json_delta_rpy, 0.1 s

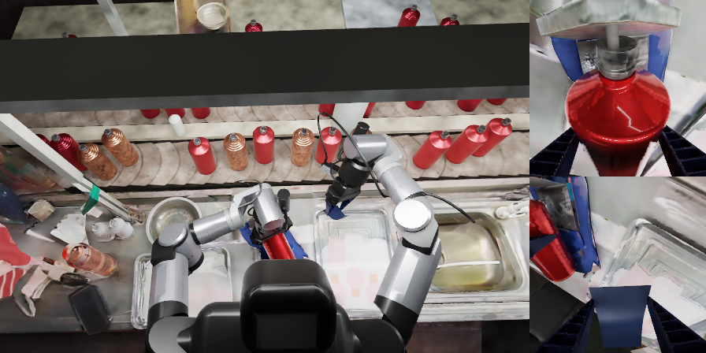R 403 -219 178, -29 27 -92, 41 -84 -37, 60. L 338 -10 91, -2 -4 -100, 42 -91 3, 82. Camera 28 -1 1258, 42 1 -91, -2 -100 -2

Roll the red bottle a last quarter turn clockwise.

{"right": {"grip": 0.19}, "left": {"position": {"x": 1.3, "y": -0.8, "z": 0.1}, "rotation": {"roll": 2.4, "pitch": 1.2, "yaw": 0.8}, "grip": 0.39}}
